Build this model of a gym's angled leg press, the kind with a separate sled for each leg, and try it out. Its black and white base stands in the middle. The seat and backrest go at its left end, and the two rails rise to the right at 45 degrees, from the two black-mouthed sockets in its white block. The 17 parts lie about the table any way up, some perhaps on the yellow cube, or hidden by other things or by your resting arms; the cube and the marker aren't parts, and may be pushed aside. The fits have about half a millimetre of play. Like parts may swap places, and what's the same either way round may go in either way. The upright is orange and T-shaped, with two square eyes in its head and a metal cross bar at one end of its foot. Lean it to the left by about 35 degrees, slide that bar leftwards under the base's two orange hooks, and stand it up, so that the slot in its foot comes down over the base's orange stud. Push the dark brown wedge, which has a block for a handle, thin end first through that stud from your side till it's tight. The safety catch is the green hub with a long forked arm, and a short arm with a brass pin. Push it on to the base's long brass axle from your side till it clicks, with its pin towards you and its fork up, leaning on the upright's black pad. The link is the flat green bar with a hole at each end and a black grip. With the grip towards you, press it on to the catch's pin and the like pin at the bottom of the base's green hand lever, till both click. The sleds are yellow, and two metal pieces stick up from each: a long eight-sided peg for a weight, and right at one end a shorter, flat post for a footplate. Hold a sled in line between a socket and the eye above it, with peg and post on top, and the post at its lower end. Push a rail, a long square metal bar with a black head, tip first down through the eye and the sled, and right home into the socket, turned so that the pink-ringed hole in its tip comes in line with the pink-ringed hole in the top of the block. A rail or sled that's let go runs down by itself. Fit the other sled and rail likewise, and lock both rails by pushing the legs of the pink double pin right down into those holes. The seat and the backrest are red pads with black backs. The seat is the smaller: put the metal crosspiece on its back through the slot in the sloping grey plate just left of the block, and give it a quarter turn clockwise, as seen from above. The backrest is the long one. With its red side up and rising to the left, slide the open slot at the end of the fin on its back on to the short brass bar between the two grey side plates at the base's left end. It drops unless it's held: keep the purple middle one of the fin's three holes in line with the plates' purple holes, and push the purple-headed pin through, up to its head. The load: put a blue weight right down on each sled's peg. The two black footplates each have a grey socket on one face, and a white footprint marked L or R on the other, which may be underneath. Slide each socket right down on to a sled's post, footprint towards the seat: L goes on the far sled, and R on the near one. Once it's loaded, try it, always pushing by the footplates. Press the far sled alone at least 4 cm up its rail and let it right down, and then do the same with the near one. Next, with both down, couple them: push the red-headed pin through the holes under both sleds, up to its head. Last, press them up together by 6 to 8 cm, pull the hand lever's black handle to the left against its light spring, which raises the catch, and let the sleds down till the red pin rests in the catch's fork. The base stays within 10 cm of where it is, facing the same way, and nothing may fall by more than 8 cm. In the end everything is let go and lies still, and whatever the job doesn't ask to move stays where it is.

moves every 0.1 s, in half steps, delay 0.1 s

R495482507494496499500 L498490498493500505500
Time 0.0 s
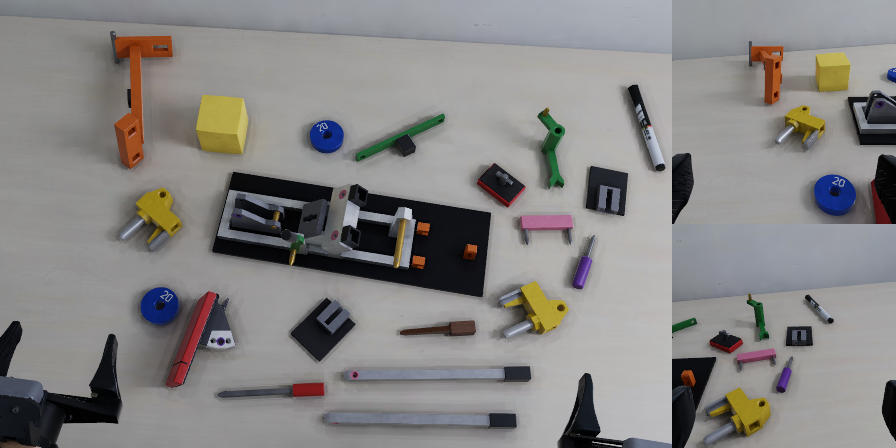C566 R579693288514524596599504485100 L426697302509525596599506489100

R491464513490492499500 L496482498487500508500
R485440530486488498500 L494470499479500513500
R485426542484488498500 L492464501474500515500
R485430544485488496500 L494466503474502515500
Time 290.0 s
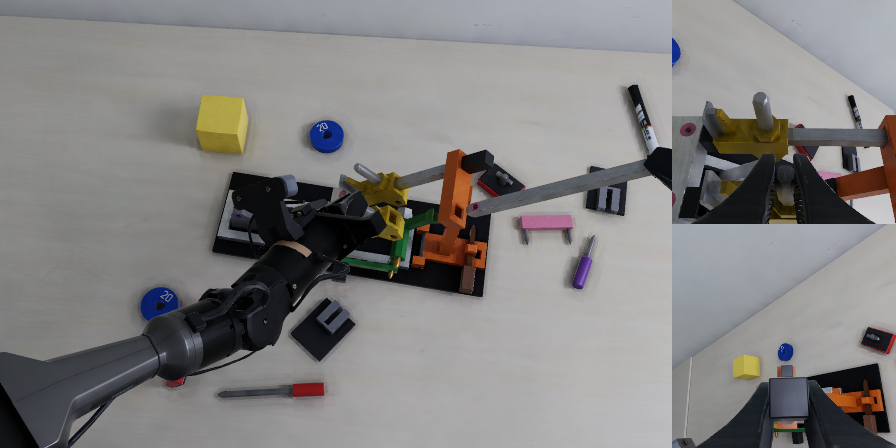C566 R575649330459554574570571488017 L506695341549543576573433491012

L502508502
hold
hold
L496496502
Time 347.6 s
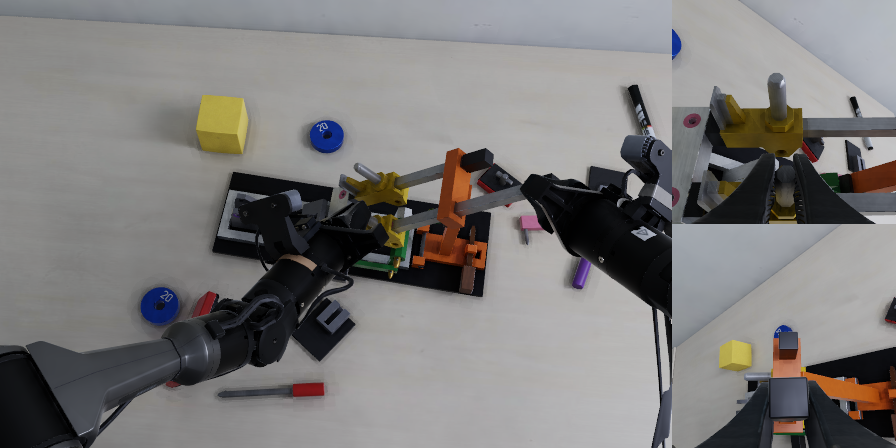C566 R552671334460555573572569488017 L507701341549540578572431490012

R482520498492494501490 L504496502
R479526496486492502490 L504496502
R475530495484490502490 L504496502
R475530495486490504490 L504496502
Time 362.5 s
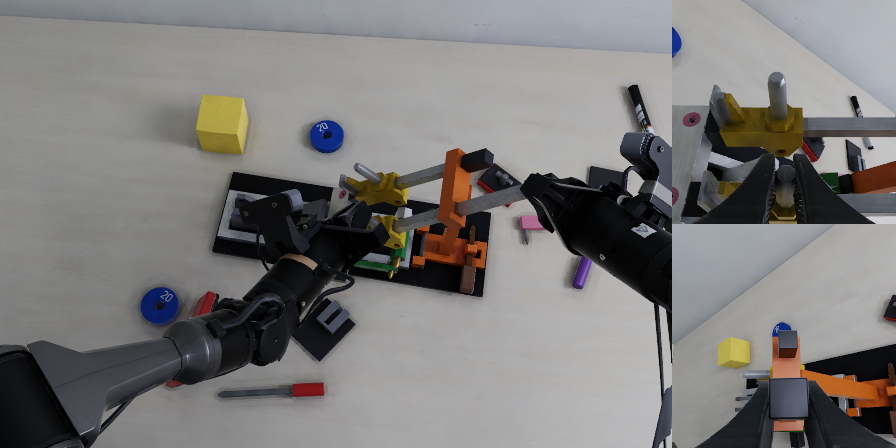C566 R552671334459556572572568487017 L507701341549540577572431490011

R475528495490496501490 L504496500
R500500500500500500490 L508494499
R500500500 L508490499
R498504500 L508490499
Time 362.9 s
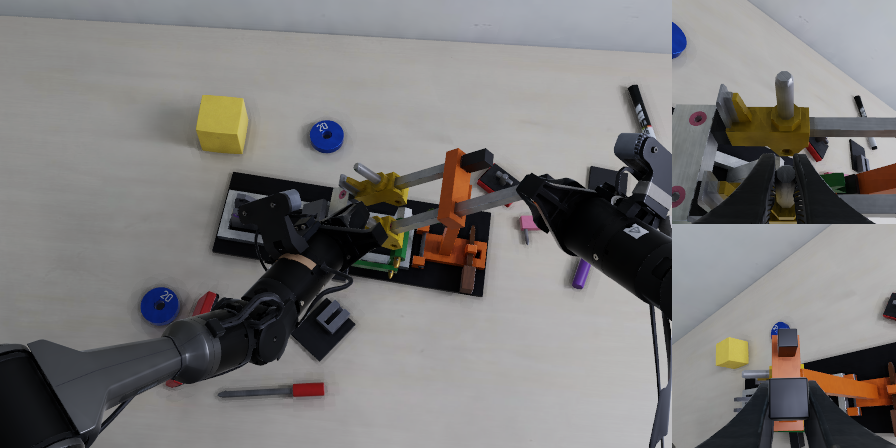C566 R552671334460557572572568486017 L507702341548541577572432491011

R498504498 L508490499
R494506499 L506496497502502498490
R492510499 L504502498500500496490
R490512499 L502508496498498496490
R490512499 L502508496
R486514500 L502506496
R482518500 L502506496
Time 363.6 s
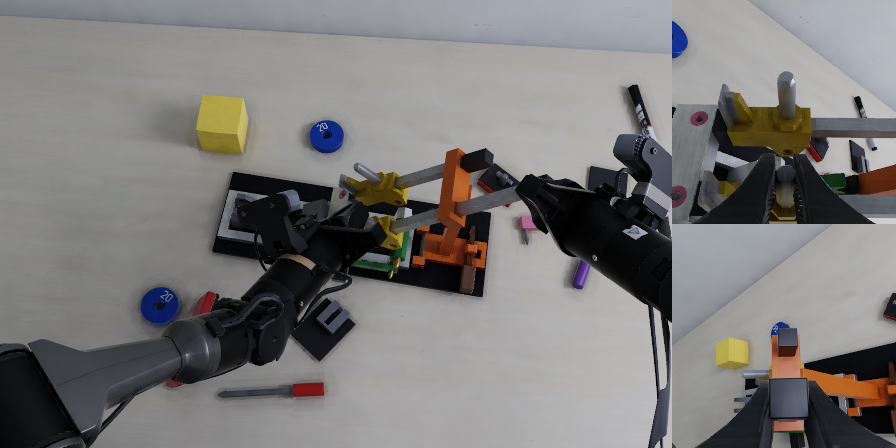C566 R551672334460557572572568486017 L506702341548541577572431491011

R480520500494496501490 L502504498
R476524501488492501490 L502504496
R476524501488490501490 L504504496
R478524501488490501490 L504504496
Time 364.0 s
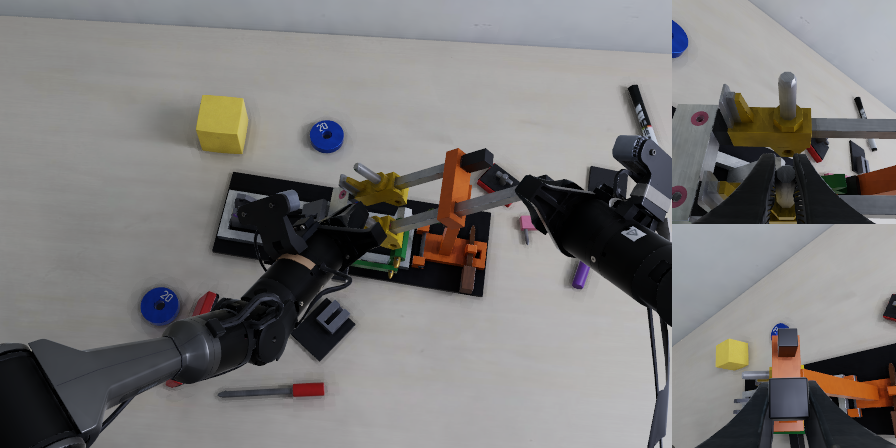C566 R551672334461557572572568486017 L506702342548541577572431492011

R478522501490492501490 L502504496
R478522501490492501490 L502504496
R480522500490492501490 L502504498
R480522500490492501490 L502504498
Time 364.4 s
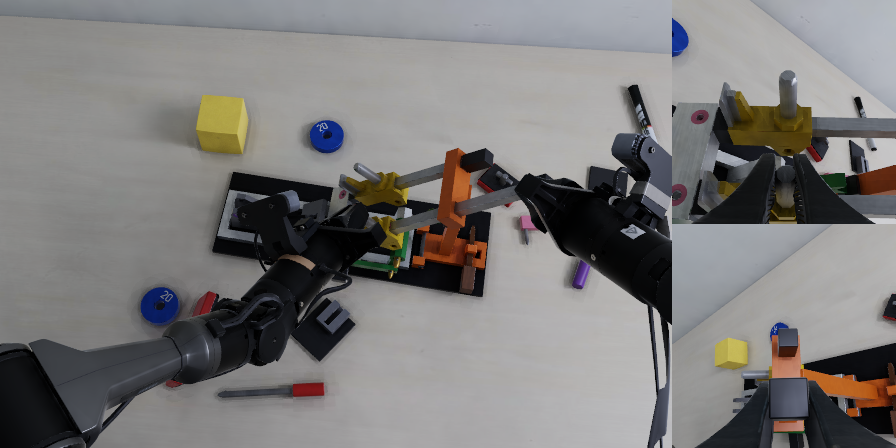C566 R551672335461557572573567486017 L506702341548541577572431492011

R480522500490492501490 L502504498
R480522500490492501490 L502504498
R480522500490492501490 L504504498
R480522500492492501490 L502504498
R480522500492492501490 L502502498
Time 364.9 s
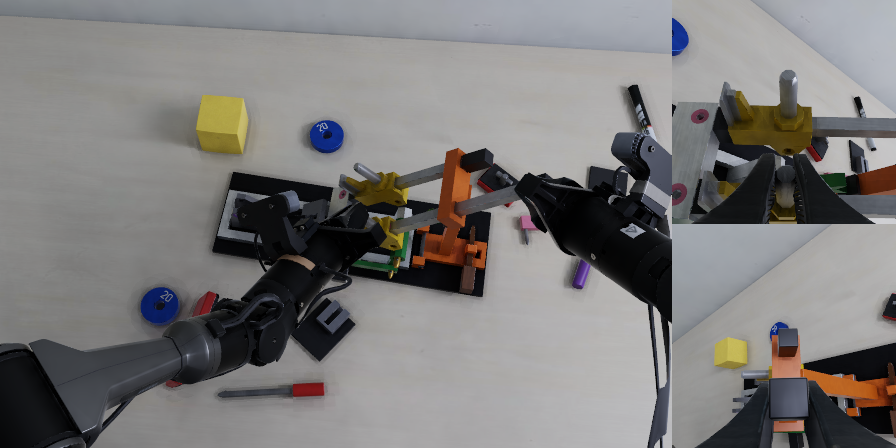C566 R551672335461557572573567486017 L506702341548541577572431492011

R480522500490492501490 L502502498
R480522500490494503490 L502504498
R480522500490494503490 L502504498
R480522500492492501490 L502502498
R480522500492492501490 L502502498
R480524500490492501490 L502504498
R480524500490494503490 L502504498
R480522500490494503490 L502502498
R480522500490492503490 L502502498
R480522500492492501490 L502504498
R480522500492492501490 L502504498
R480524500490494503490 L502502498
R480524500490494503490 L502502498
R480522500490494503490 L502502498
R480522500492492501490
R480522500492492501490 L500500500
R480524500490492501490
R480524500490494503490
R480522500490494503490
R480522500490492503490
R480524500492492501490
R480522500492492501490
R480522500490494503490
R480522500490494503490
R480522500490494503490
R480524500492492501490
R484518500494494501490
R494506501498498500490
R500500500498500500490
hold
R496504498
R496504500
R496504500
R496504500
R496504498
R496504498
R496504498
R496504500
R496504500
R496504500
hold
hold
R498502500
R496502500
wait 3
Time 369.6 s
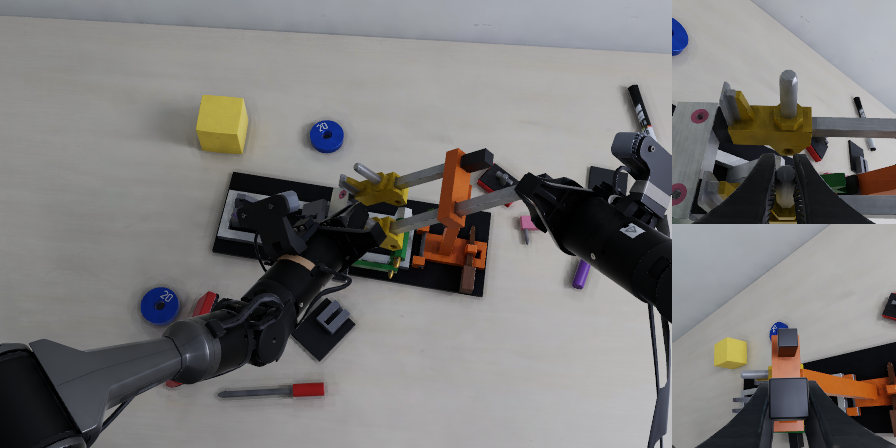C566 R551672335461558572573567486017 L506702341548541577571430492011

hold
R502498500 L500506498
R506494499 L499510494496500502490
R508494499500500500490 L499512494
R506494497 L497514494
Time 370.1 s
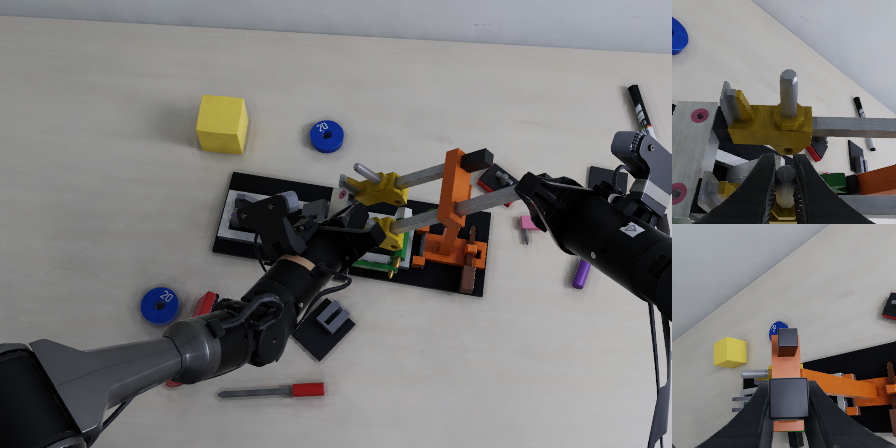C566 R551672335461558571573567486017 L506702341548541577571430492011

R506494499 L497516494
R506494499 L497516494
R506494499 L497516494
R506494499 L495516495
R506494499 L495516495
R506494499 L496514496
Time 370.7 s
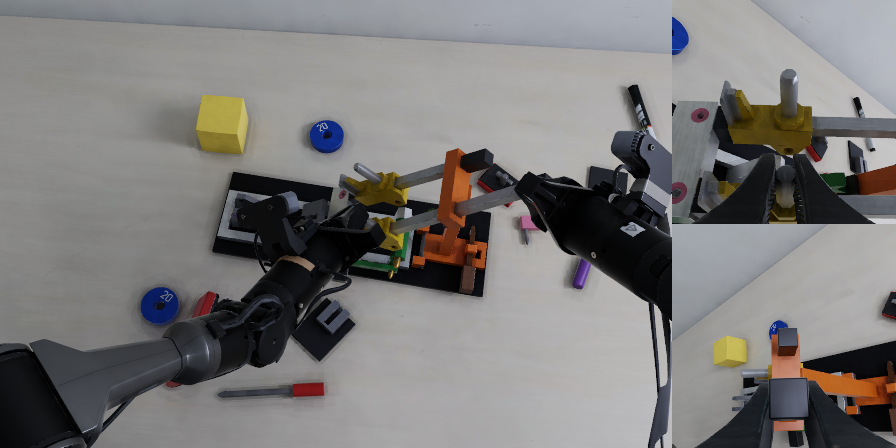C566 R551672335460558571573567486017 L506702341548541577571430492011

R506494499 L496514496494500503490
R506496499 L498514496494500503490
R504496500 L497514494
R502496500 L497516494494500503490
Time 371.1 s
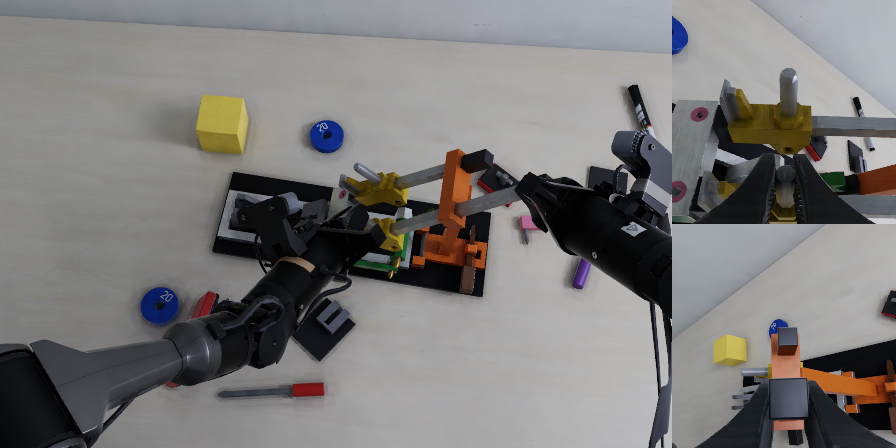C566 R551672334460558571573567486017 L506703341548541577571430492011

R502496500 L497516494494500503490
R502496500 L497514494
R502496500 L497514494
R502496500 L497516494
R502496500 L497514494
R502496500 L497514494
R502496500 L497514494
L497516494
R502496500 L497516494
L497514494
L498514496
L498514496
L497514494
L497514494
L498514496
L498514496
L498514496
L498514496
L498514496
L498514496
L498512496
L500512496
L500512496
L498512496
L498512496
L500512496
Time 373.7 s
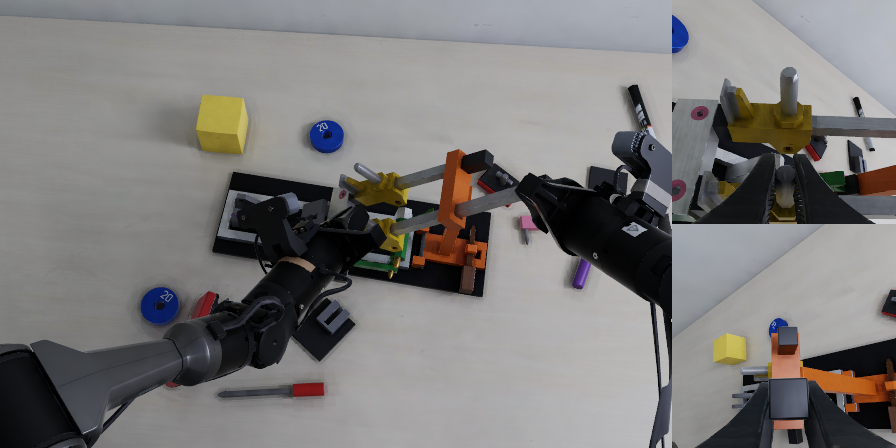C566 R551672334460559570573567486017 L507703341548541577571430493011

L498512496
L498512496
L498512496
L498512496
L498512496
L498512496
L498510496
L500510496
L500510496
L498510496
L500506496500502504490
L502502498
L504498498502502504490
L504494498504502502490
L506490497506504501490
L506486497506504501490
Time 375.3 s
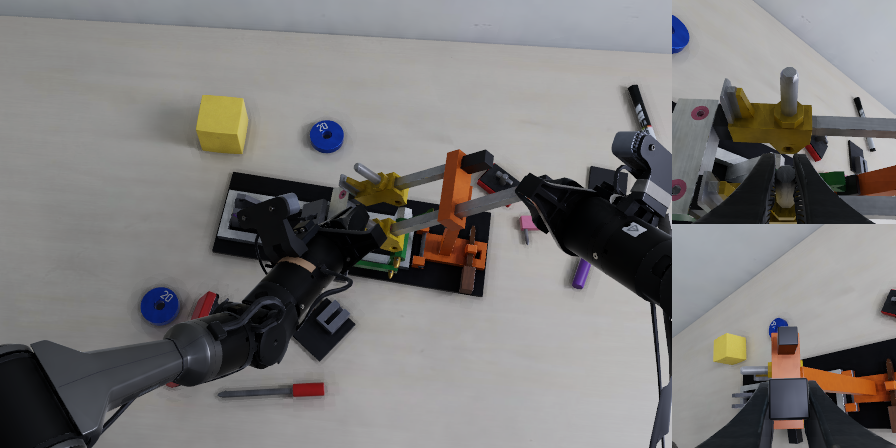C566 R551672334460559570573567486017 L507703341548541577571430493011

L508484497508504501490
L510480497510504501490
L508480499510504501490
L506480501510502501490
L506482499510502501490
L506480501510502501490
L506480501510504501490
L506480501510504501490
